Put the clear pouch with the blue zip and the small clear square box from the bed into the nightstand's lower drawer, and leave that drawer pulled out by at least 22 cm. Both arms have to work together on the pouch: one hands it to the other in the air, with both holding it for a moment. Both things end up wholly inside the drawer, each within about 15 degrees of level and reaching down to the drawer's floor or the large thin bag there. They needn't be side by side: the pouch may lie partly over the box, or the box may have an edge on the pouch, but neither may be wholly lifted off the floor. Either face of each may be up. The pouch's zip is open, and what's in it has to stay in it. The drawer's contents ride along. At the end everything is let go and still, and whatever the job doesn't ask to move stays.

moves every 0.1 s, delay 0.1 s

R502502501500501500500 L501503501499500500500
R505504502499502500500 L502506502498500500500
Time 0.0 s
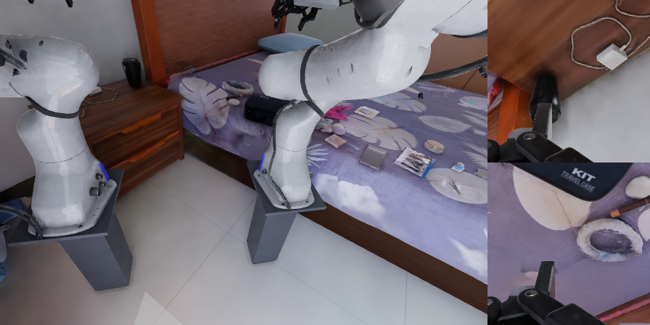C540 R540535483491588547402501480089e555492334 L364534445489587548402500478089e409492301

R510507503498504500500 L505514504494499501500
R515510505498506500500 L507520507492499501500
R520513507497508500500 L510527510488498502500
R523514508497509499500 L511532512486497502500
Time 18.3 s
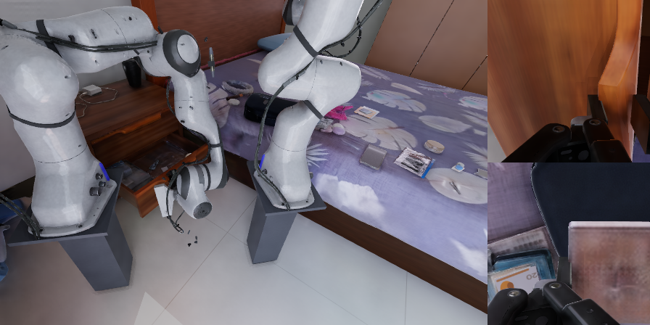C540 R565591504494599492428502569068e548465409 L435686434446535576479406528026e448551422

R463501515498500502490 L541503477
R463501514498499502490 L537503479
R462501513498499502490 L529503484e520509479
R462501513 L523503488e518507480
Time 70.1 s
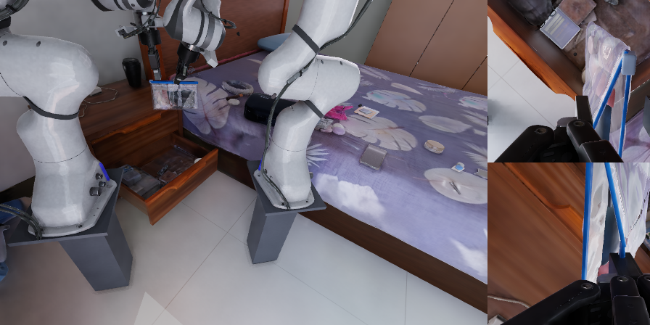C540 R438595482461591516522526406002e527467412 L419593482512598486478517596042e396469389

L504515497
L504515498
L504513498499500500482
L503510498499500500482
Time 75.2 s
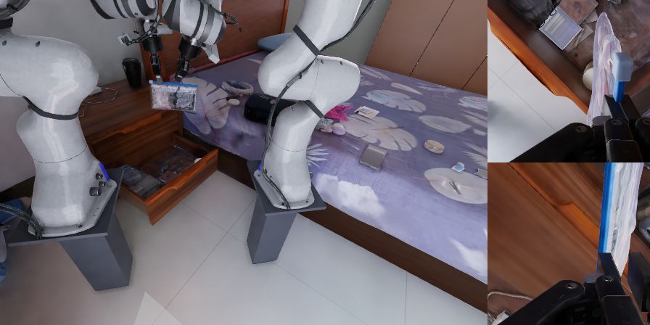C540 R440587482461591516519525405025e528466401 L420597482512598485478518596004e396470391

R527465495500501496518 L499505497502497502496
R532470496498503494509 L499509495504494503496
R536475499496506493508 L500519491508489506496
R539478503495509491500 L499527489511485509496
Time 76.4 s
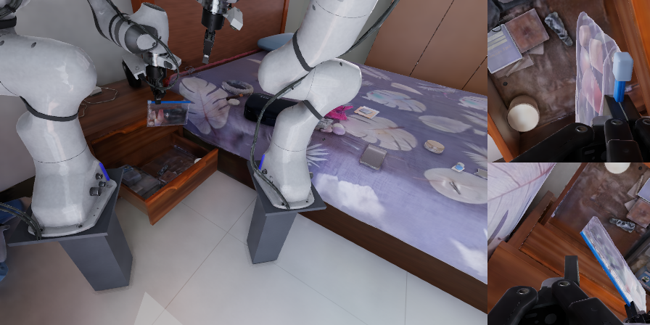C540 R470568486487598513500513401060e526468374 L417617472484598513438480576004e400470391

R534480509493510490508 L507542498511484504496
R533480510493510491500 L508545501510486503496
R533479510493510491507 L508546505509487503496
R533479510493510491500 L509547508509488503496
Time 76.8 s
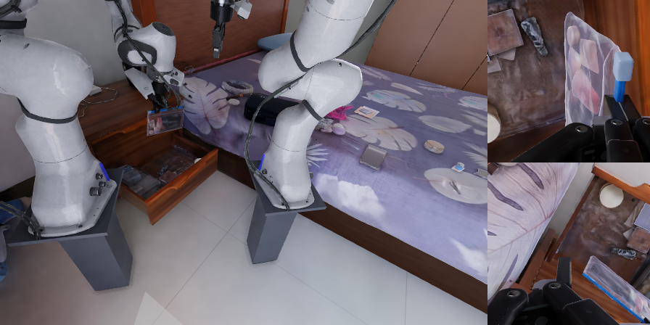C540 R481563489498600509490509401068e524469374 L416626471474594521429467561004e403474398

R533479510493509491507 L508549509508488504496
R532479510493509491500 L506550508508488505496
R532479510493510491507 L504549507507488506496
R531480510492510491500 L504547507507489506496
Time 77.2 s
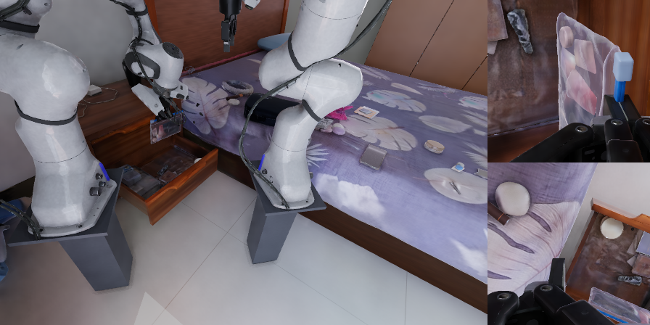C540 R492558491509599505480506402076e523469376 L416638472466591525423458547004e409480407

R529481510492509492507 L504539506506492505496
R525484510492508493500 L503531505504495504496
R518488510493506495500 L503523504502497502496
R514490509493505496500 L502516503
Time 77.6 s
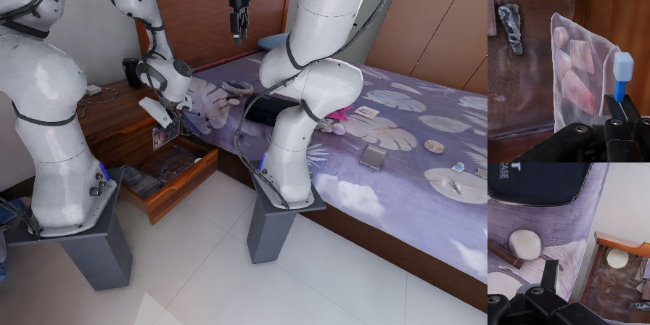C540 R503553493518598499471505405083e522468378 L417646473460588527421452538004e414486413

R510491508494504497500 L502511501
R508492507494504497500 L502509500
R506493506495503498500 L503508498
R505494506495502498500 L503508498
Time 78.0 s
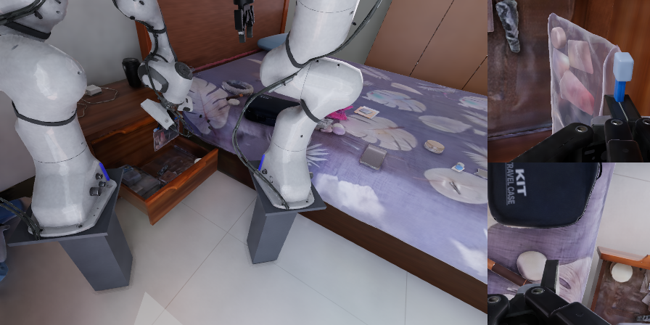C540 R507551494522598496466504406083e522468381 L416646474459587527420452536004e415488415

R503495505495501499500 L503508497
R503495505495501499505 L503508497
R504495505495501499505 L503507498
R504495505495502499505 L503505499
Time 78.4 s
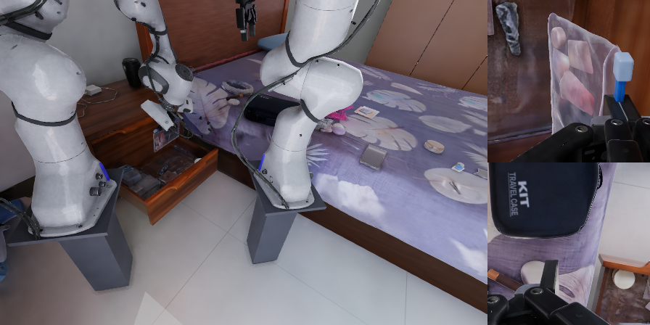C540 R509550495524597495464504407088e522468383 L417648474458587527421451537004e416489415

R502496505495501500500 L502502500
R499497505496500500500
R497498504496499501500
R497498503496499501500
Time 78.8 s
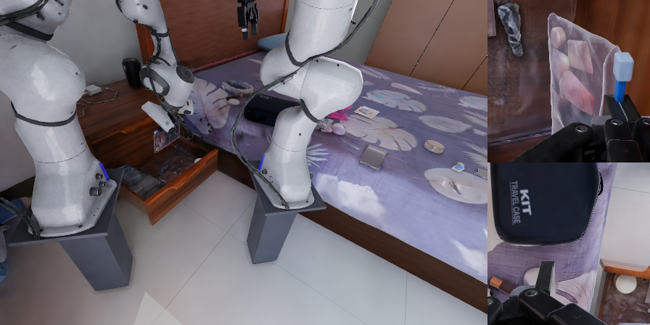C540 R510549495524597493462503407088e522467384 L417649474459587527421451538004e417489415

R497498503496499501500
R497498503496499501500
R497499504497499501500
R498499503
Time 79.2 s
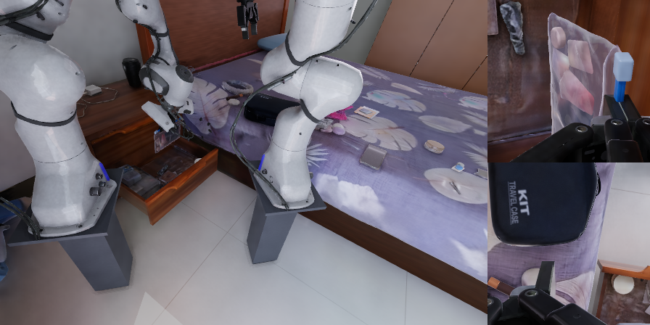C540 R509549496524597492462501407088e522467386 L417649474459587527421452538004e417489416

hold
hold
hold
hold
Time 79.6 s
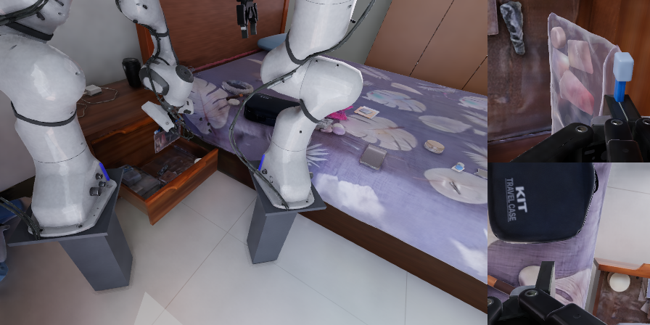C540 R509549497523597490462500407088e523467388 L417649474459587527421452538004e417489416

hold
hold
hold
hold
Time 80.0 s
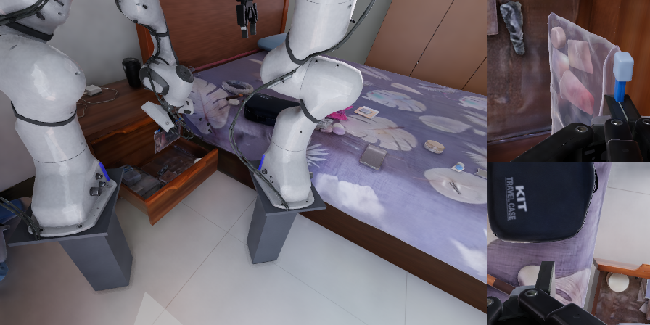C540 R509549497523597490463499407088e523467388 L417649474459587527421452538004e417489415

hold
hold
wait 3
R501501499
R501502499
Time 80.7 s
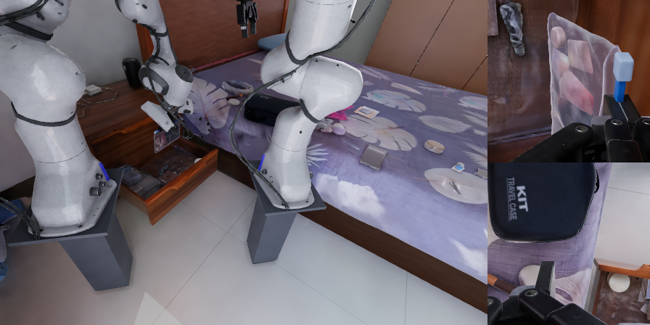C540 R509548497524597491463500407088e522467387 L417649474459587527421452538004e417489415

R501502499
R501502499
hold
hold
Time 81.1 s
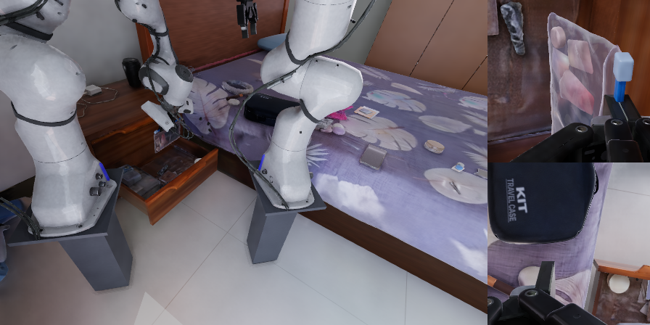C540 R509549496524597490463500407088e522467387 L417648473460587527421452538004e417489415

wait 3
L500501501502502500496
L500502502503503499496
L499508504505504498496
L498515505506504497496
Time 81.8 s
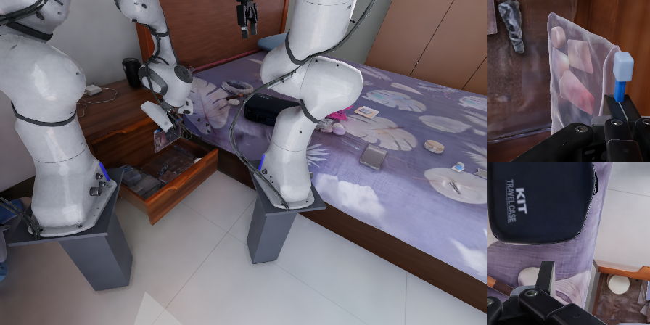C540 R509549496524597490463500407088e522467387 L417648474461587530423451540004e417489416

L495526506504502497496
L493537507
L493545511
L493549514
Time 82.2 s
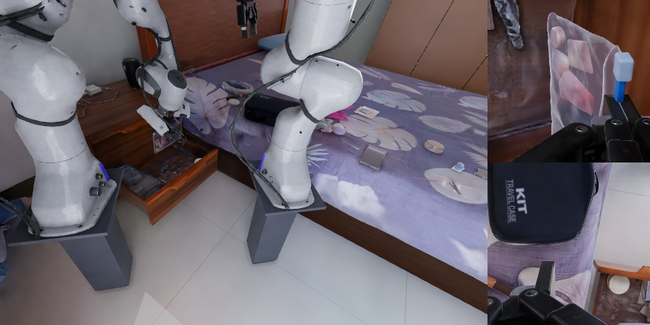C540 R509548496524597490463500407088e522467387 L415653474463587534423451541004e417493419

L494551516
L494552516
L495550516
L495549515
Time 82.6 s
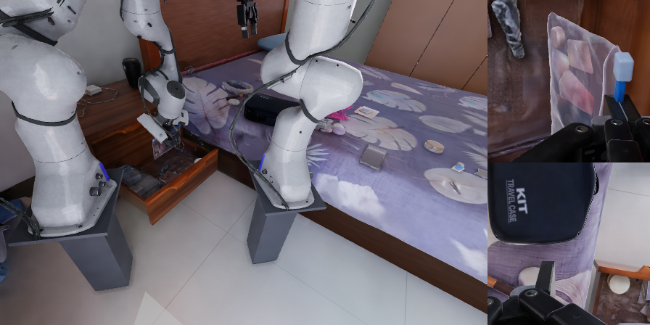C540 R509548496524597491463500407088e522467387 L412664477463586534423451541004e418502425

L496546513
L498544511
L500541509
L502540507
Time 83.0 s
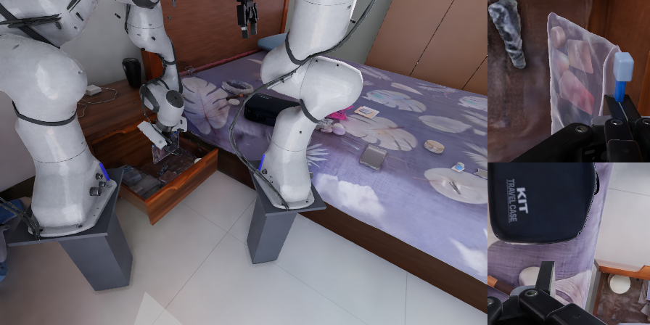C540 R509549496524597491463500407088e522467387 L410674479463586534423451541004e419510430

L505537505
L506535504
L508532502
L510530501
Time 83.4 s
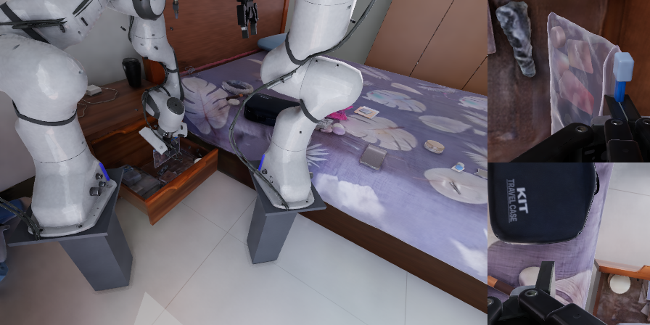C540 R509549496524597491463500407088e522467387 L411681479463587533423451541004e420517433

L514527498
L518525496501498498496
L522522494
L524521492501498498496
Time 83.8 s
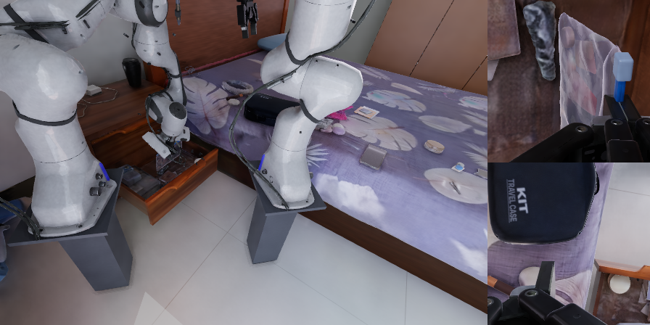C540 R509549496524597491463500407088e522467387 L416685477466588533422454542004e421520434

L525522490500498497496
L525524490499498496496
L524526489498498494496
L524528489496498491496
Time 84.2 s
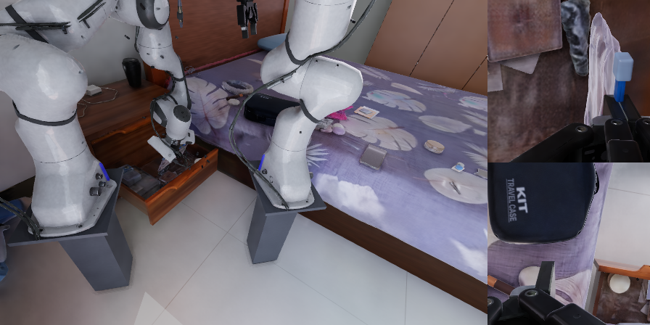C540 R509549496524597491463500407088e522467387 L424688474469590531420458543004e421523434

L523530489494498488496
L521532491493498486496
L517531493493497486496
L514531493494497486496
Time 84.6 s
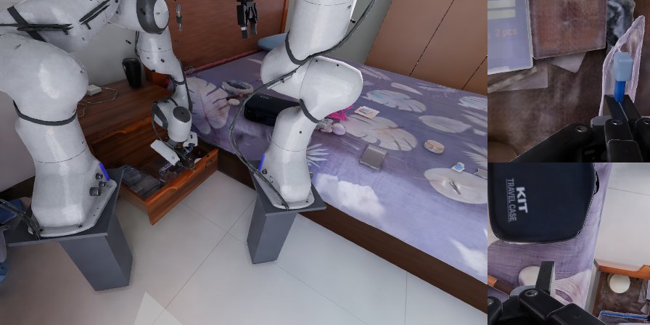C540 R509549496524597491463500407088e522467387 L430693471480594526416470546004e419527436

L512528494495497489496
L511525495496498492496
L510521495497498494496
L510519495498498496496
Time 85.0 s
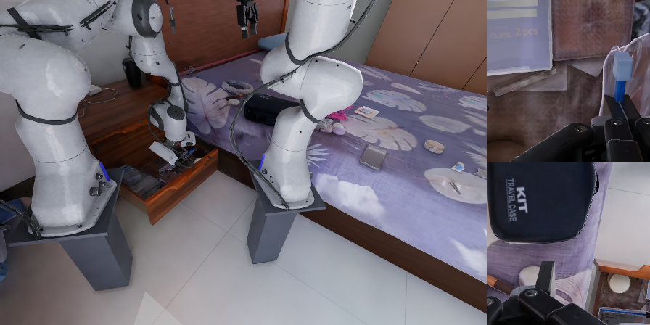C540 R509549496524597491463500407088e522467387 L431696471487597522414478546004e414530438

L510518494498498497514
L509517494498498497510
L509517494499498497509
L506515496
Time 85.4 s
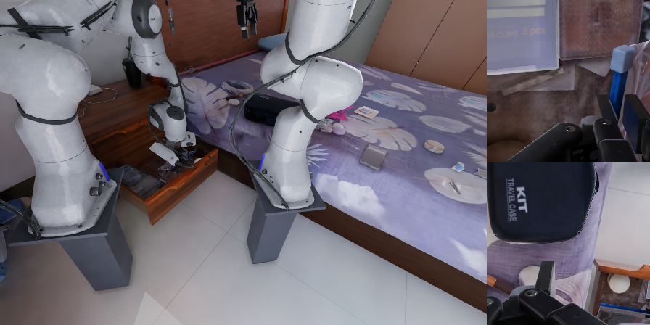C540 R509549496524597491463500407088e522467387 L432697470489597521413480546014e414532439

L503513498
L501508499
L500503501
hold
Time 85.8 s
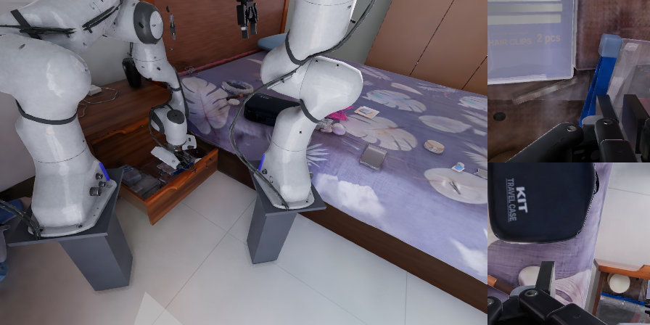C540 R509549496524597491463500407088e522467387 L433701469490597521412481544014e414535439

L500497502
L499497501
L498497500
L498497499500500501514
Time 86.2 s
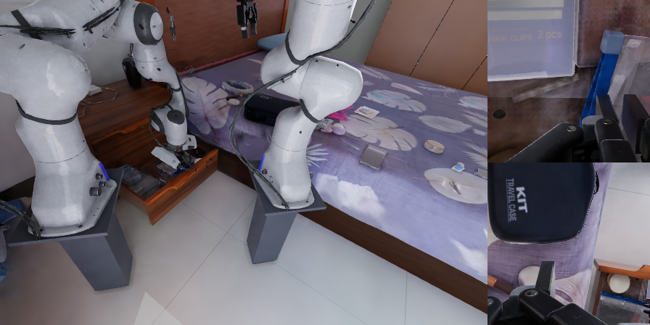C540 R509549496524597491463500407088e522467387 L434701470490597521412481544014e414535439

L498497499500500501514
L498497499500500501510
L498497499
L498497499
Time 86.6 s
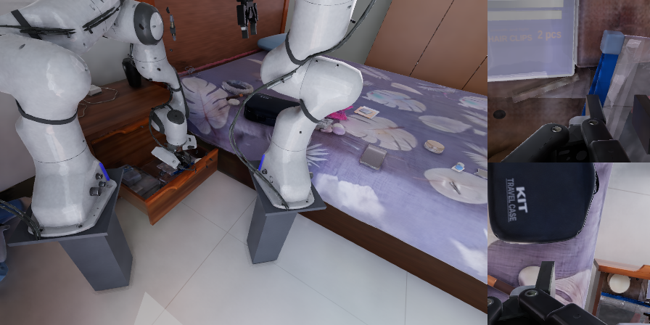C540 R509549496524597491463500407088e522467387 L434701470490597521412481544028e414535439

L498497499
L498497499
L499497499
L499498499
hold
L500496500
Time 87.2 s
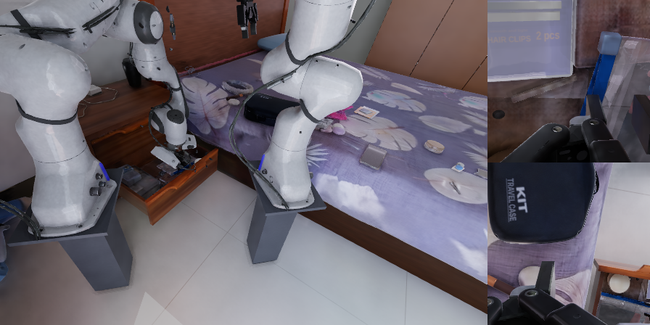C540 R509549496524597491463500407088e522467387 L433700469490597521412481544027e414534439

L501492500
L502481499
L503471499
L503454497499501502509
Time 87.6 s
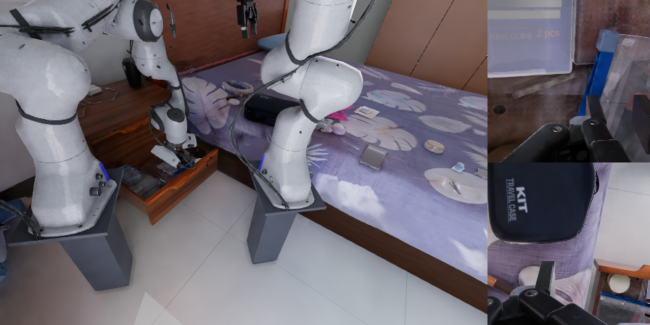C540 R509549496524597491463500407088e522467387 L434697469489597521412481543027e415530438

L503442495498501503509
L502428493498501504518
L502420490498501505511
L499415487497502505520
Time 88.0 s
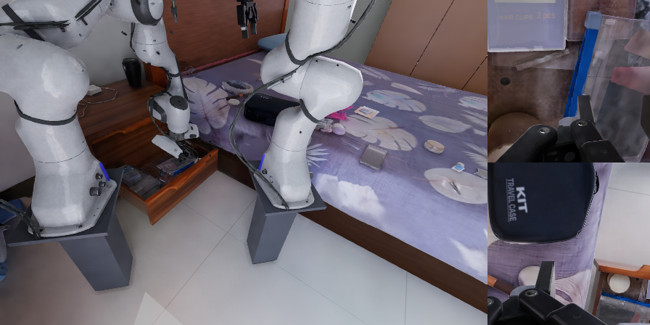C540 R509549496524597491463500407088e522467387 L436680469486597519412479543048e417515432

L496413484497502505511
L488414481496503505519
L483415477496504505509
L479416475495505503517
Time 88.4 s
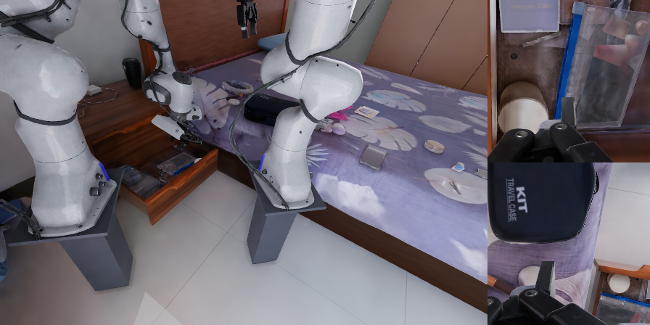C540 R509549496524597491463500407088e522467387 L437656466485598516413479544069e413494420

L476417474494505502509
L474419475494505502516
L474421476495506502509
L478436480496506503509
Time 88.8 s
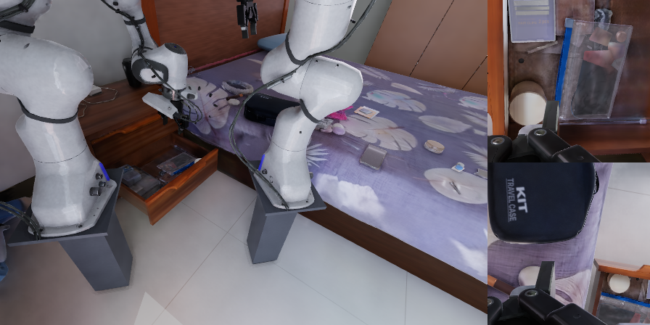C540 R509549496524597491463500407088e522467387 L433634460487599511413484547086e404477403

L481450483497506503500
L487469488498505503500
L492484493499503503500
L495494497499503503500
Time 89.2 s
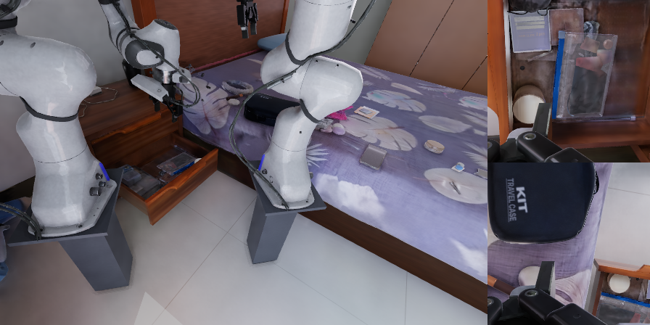C540 R509549496524597491463500407088e522467387 L429622456487599510415484550088e402469388

L497498500498502502500
L498499502498502502500
L499499504498502502500
L500498505
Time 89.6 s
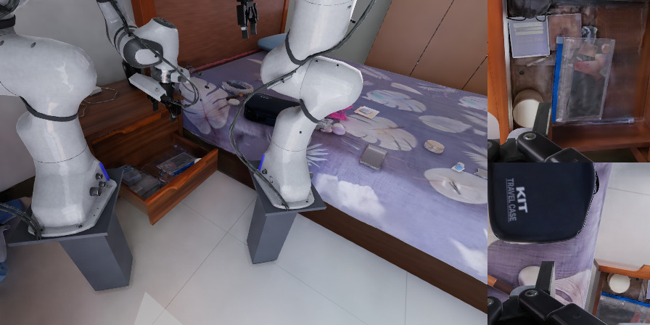C540 R509549496524597491463500407088e522467387 L428621455486599509416483551088e402468386

L501498505
L501499504
L501500503
L501501501
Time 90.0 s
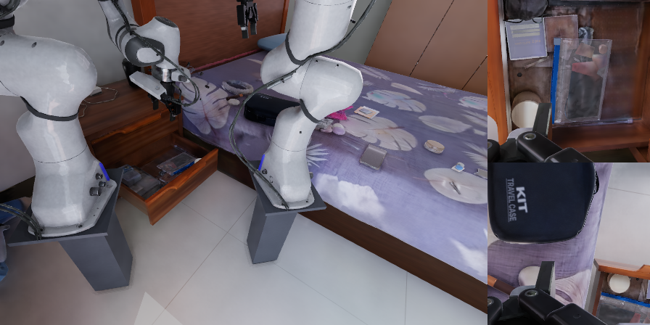C540 R509549496524597491463500407088e522467387 L428621456485598509416482552088e402468386

L501502500
L501502500
L501502500
L501502500
L501502500
L501502500
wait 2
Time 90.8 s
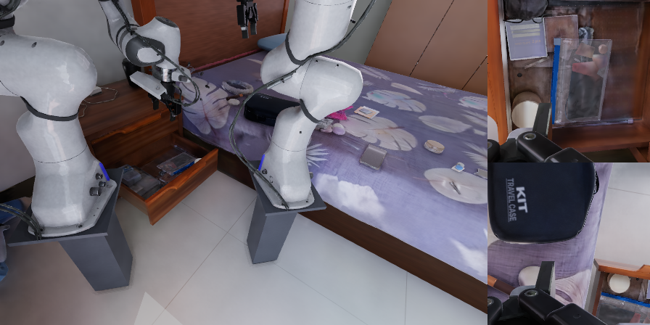C540 R509549496524597491463500407088e522467387 L429621456485598509416483552088e402468387

hold
hold
hold
hold
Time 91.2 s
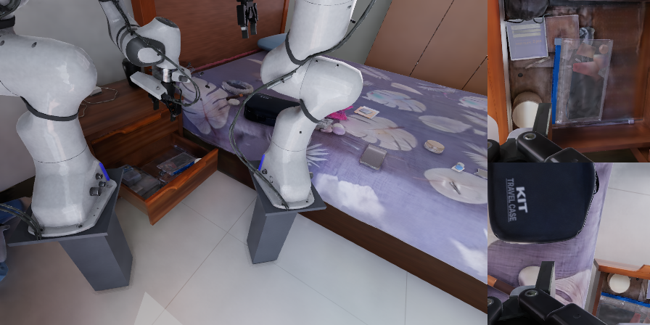C540 R509549496524597491463500407088e522467387 L429621456485599508416483552088e401469387

hold
hold
hold
hold
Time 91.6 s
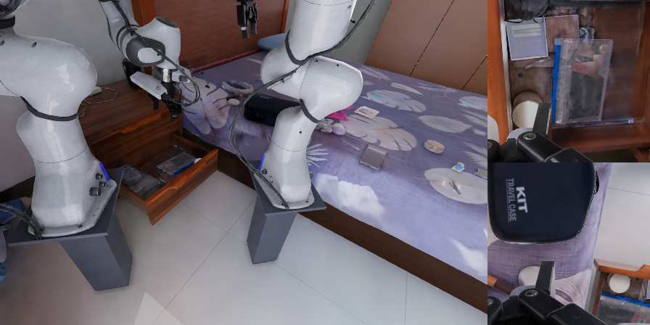C540 R509549496524597491463500407088e522467387 L429621456485599508416483552088e401469387

hold
hold
hold
hold
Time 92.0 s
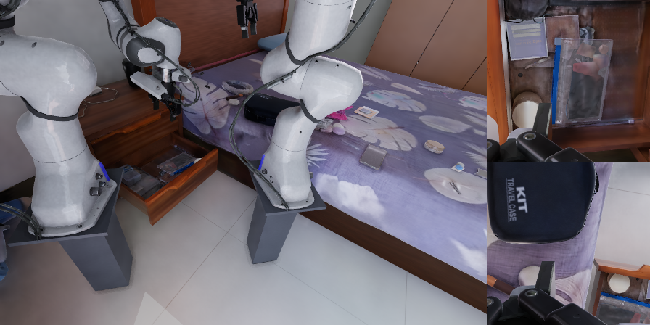C540 R509549496524597491463500407088e522467387 L429621456485599508416483552088e401469387

hold
hold
hold
hold
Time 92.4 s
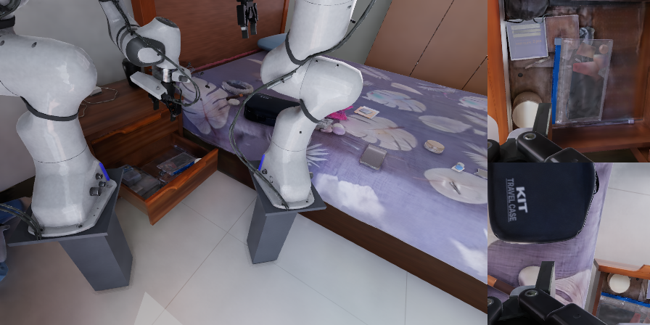C540 R509549496524597491463500407088e522467387 L429621456485599508416483552088e401469387

done
